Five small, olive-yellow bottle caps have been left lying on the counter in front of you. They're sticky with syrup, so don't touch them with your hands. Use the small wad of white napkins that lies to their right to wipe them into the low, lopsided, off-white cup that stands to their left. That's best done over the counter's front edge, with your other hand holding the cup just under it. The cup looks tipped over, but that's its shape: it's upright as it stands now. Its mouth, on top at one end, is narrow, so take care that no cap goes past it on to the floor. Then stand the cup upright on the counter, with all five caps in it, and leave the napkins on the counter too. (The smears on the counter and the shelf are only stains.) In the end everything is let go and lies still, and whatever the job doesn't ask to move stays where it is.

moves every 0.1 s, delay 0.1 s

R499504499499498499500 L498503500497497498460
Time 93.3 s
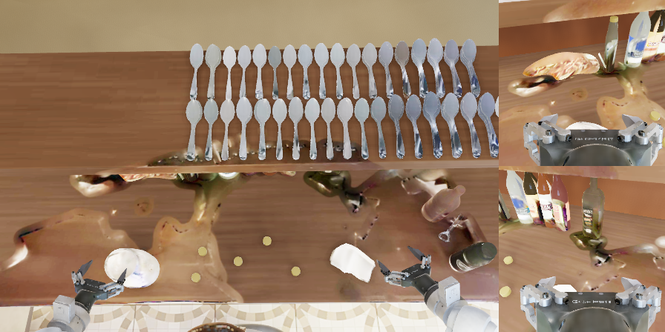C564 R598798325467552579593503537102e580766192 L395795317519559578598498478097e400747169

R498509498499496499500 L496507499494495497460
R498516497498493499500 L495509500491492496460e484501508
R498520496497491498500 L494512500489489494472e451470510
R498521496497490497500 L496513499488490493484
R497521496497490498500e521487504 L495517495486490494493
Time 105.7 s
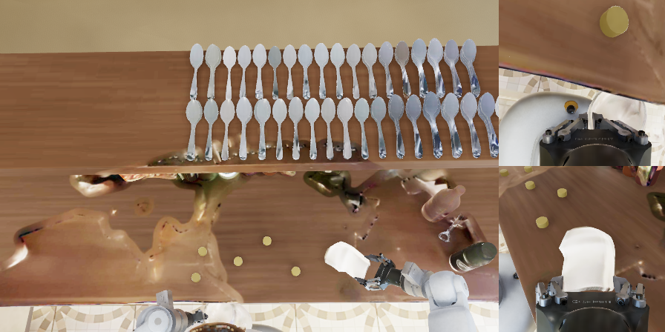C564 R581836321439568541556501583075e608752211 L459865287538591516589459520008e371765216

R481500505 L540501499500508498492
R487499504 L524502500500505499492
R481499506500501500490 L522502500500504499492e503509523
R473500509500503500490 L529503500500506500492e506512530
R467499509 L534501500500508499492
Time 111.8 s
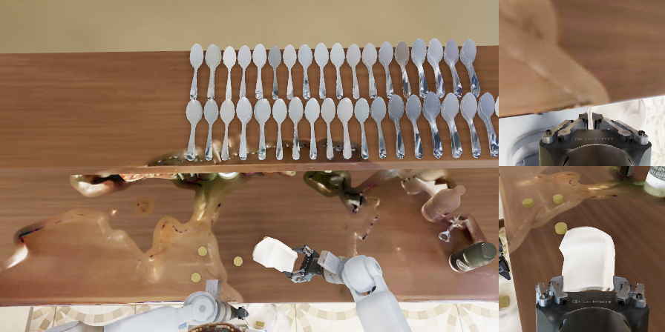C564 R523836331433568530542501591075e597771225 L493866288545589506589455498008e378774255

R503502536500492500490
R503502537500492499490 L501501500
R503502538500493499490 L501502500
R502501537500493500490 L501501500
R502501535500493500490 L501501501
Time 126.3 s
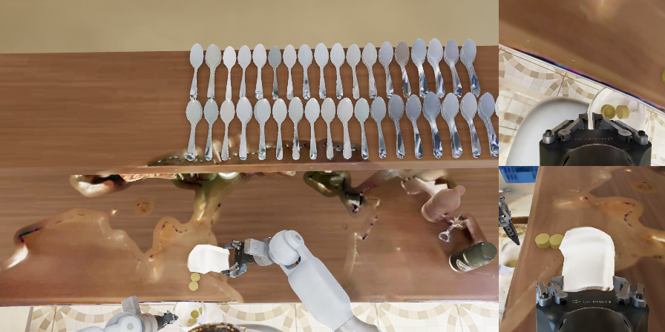C564 R468843323427568508511500599075e574788247 L433864285533592522584461537008e349735237

R494500469
R495500474e496501476
R496500477e494501475
R493500473
R494500475
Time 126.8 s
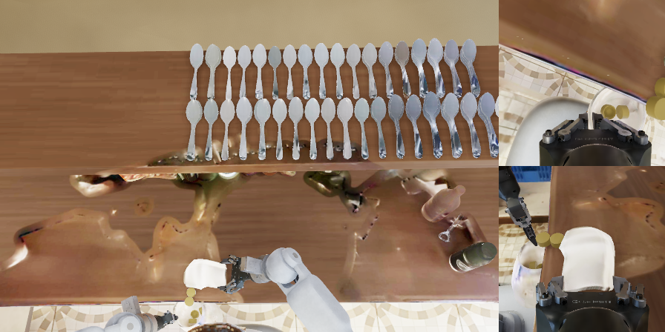C564 R466843312427568508511500599075e574788237 L433864285533592522584461537008e349735237

R495500475
R496500476e495498476
R497500479e493498477
R496500480
R498494494
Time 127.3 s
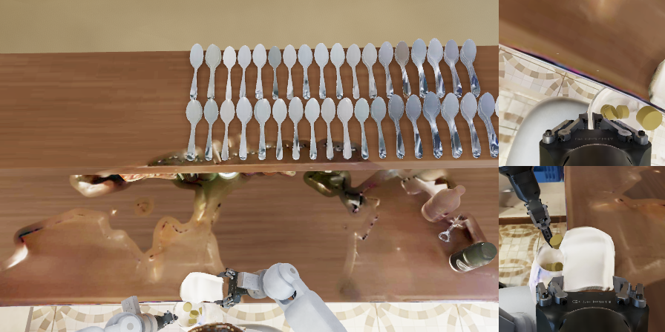C564 R464843302427568507511501599075e572788229 L433864285533592522584461537008e349735237

R499489506
R500490510e492503502
R503491510e491503499
R504491509
R505491511
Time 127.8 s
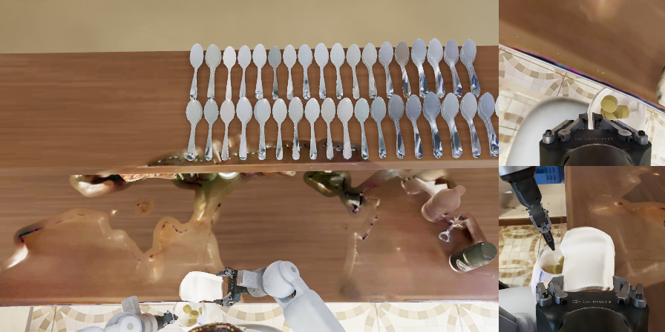C564 R465839305427568507510501599075e570788229 L433864285533592522584461537008e349735237

R504492510
R504494507e495502500
R504496506e494502498
R502495505
R502496504
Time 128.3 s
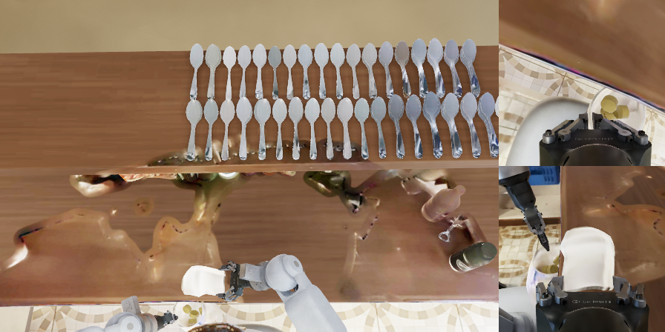C564 R466837308427568507510501599075e569789230 L433864285533592522584461537008e349735237

R502495505
R503495505
R502497503
R502498502
R501499501
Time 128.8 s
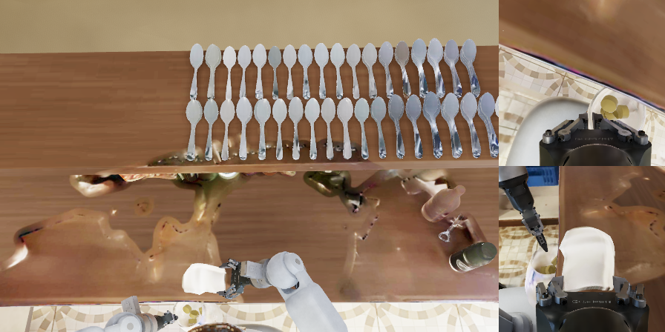C564 R467836309427568507510501599075e569789231 L433864285533592522584461537008e349734237

hold
L493499491499496503492
L485498482498493505492
L482494472497491506492
L479492470497490506492
L484491473497491505492
L485483480498492503492
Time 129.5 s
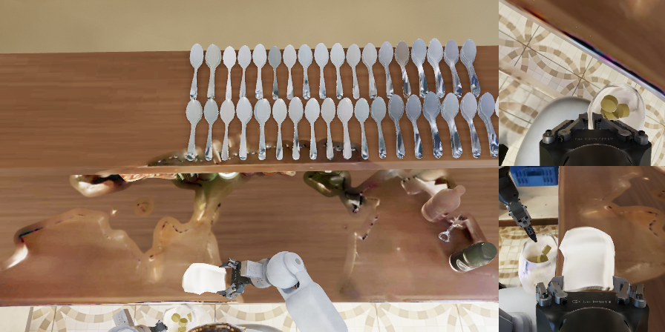C564 R467836309427568507510501599075e569789231 L422861273518596522580473554008e346724237

L487474485499492500492
L487473487500494500492
L490470490500495499492
L491467492500495499492
L490465495500495500492
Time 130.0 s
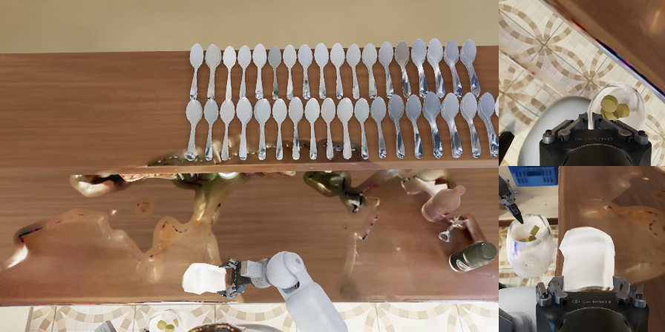C564 R467836309427568507510501599075e569789231 L415847269515596524574473562008e345708241

Re496501496 L492465495499495499492
Re496501496 L492465497500496499492
L492466499500497500492
R505500503 L492469508
R511500507 L492473519500498500492e514457514
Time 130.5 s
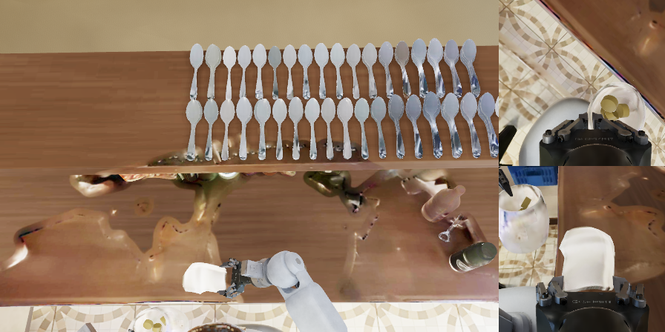C564 R468835310427568507510501599075e569789232 L409829270514596524568473568008e348685248

R512502508 L494483518e510473511
R514502510 L497493522501501500492
R517502512 L496498529500502500492
R522502516 L492498539
R521502515 L491500539501502500492
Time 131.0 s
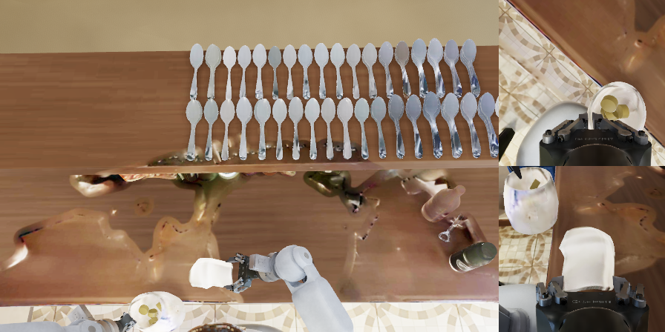C564 R474835315427568507510501599075e571789234 L407825281514596524569473567008e350677249

R521502514 L492500539501502500492
R521503514 L491500540501502501492
R514503510e512496508 L494500525
R509505507e511496507 L494501526
R507508506 L494501530500501500492
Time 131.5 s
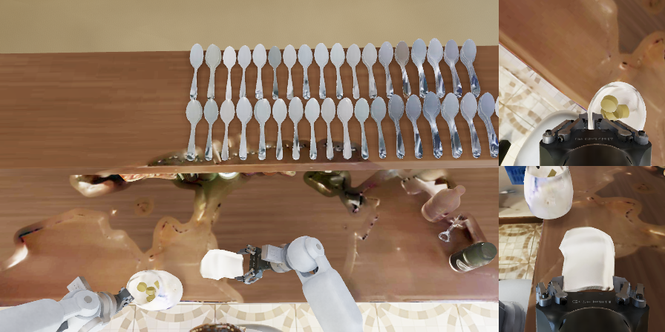C564 R482836321427568507511501599075e575788238 L405826297515596523572473565008e348683246

R508509507 L492499540502502500492
R506506505 L492500526
R504508504 L494504521
R502510504 L496507520
R501510503e504498505 L495507522501501500492
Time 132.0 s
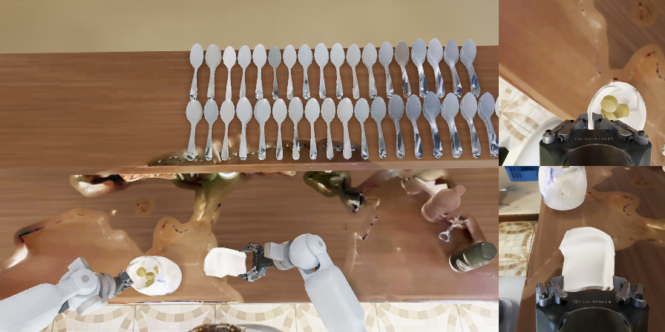C564 R483840323427568507511501599075e576787240 L402827310516596524573472562008e346692244

R500508502e505498505 L495505517
R502507502 L496507511
R501505501 L498508507
R501504501 L498509505
R500504501 L498507504
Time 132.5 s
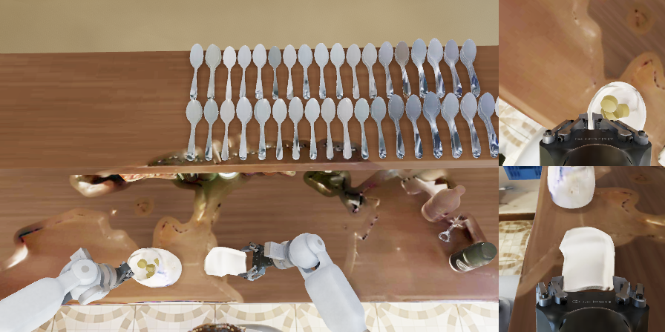C564 R483842324427568507511501599075e577787241 L402830314516596524573472562008e344701242

R500503501 L498506504
R500503501 L498506503
R500503501 L498506503
R500503501 L498506503
L498504503
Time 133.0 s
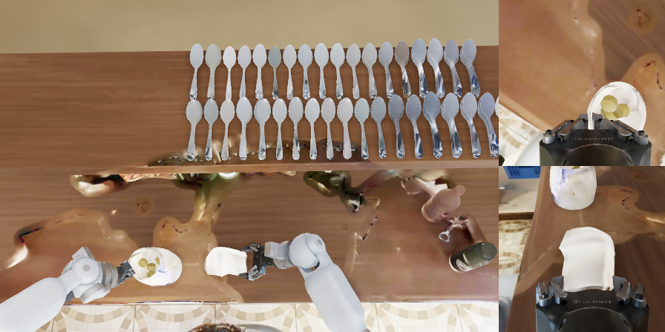C564 R484843324427568507511501599075e577787241 L402832315516596524573472562008e344706241

L498502502
Re503499502 L498500501
Re503499502 L498500501
L498501501
hold
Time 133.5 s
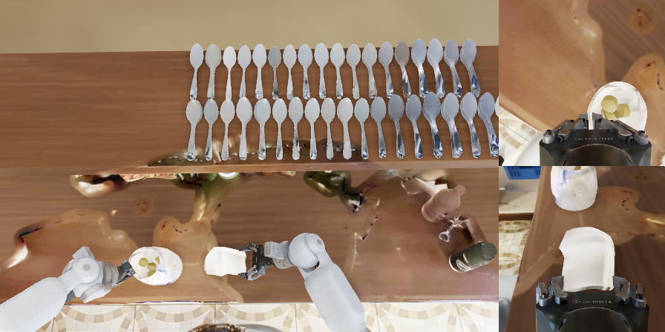C564 R483843324427568507510501599075e578787242 L402833315516596524573472562008e344707241

hold
hold
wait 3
R500500500500500500528 L499500500500500500525
R500500500500500500528 L500500500500500500525
R499500500500500500525 L500500499500500500521
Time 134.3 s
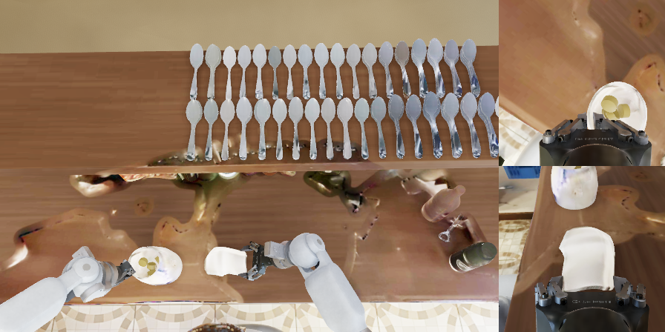C564 R483843324427568507510501599093e578787242 L401833316516596524573472562026e344707241

R499500500500500500509 L501500499500500500506
L501500499
hold
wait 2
R504490499 L499490497
R508481499 L497481495
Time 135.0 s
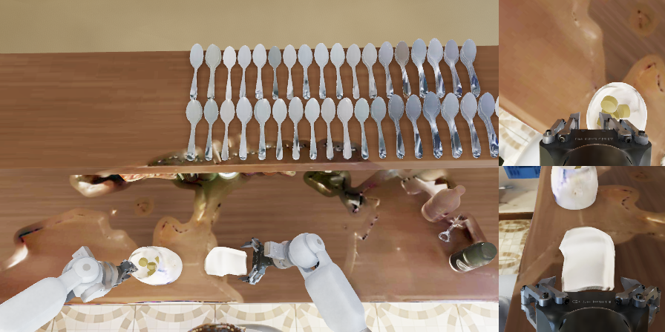C564 R484842324427568507511502599102e579786242 L401831315516596524573472562031e345702242

R514467499 L495469494
R517459498 L495462491
R515463499 L495465493
R512471500 L497474493
R506485500e514492503 L500487495
